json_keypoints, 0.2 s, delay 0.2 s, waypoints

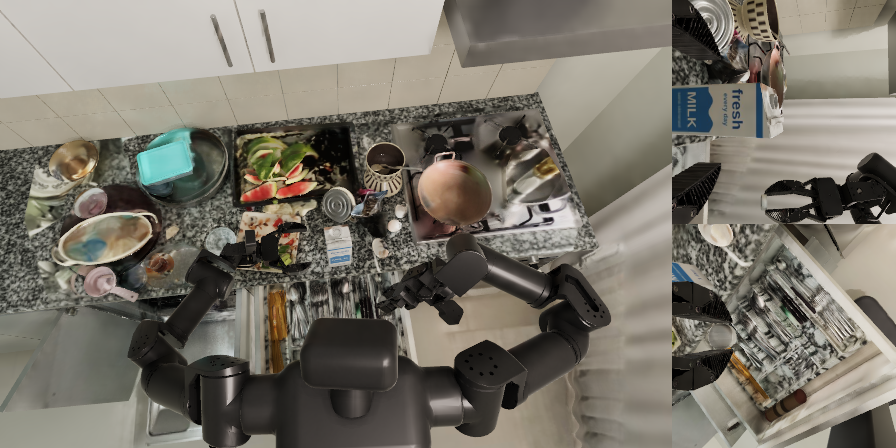R 242 -115 155, 0 41 -91, -81 54 24, 30. L 419 89 149, 12 -98 -13, -99 -13 0, 105. Camera 33 12 1262, 38 0 -93, -3 -100 -2
{"right": {"points": [241.7, -164.0, 264.9, 261.8, -128.6, 149.3, 221.4, -101.9, 161.2]}, "left": {"points": [403.7, 207.4, 164.8, 356.6, 81.5, 149.6, 480.6, 97.2, 149.2]}}

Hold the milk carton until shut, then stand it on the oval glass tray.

{"right": {"points": [243.1, -165.3, 265.0, 250.7, -120.9, 153.3, 234.6, -110.1, 158.3]}, "left": {"points": [409.4, 166.3, 154.5, 361.9, 40.5, 138.9, 486.1, 56.0, 138.5]}}
